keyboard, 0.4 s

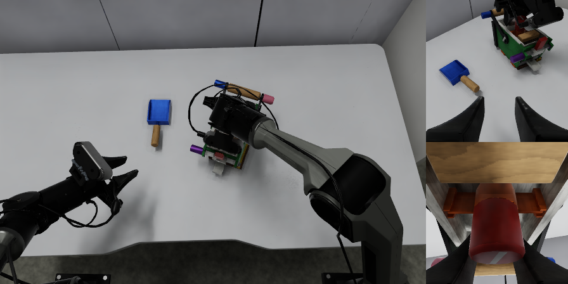R 55 750 412, 16 87 46, -94 -1 34, 33. L -192 703 246, 64 53 56, 66 0 -75, 34. Camera 853, -1 92 40, 100 1 0

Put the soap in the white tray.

R> f7 x33 L> x1
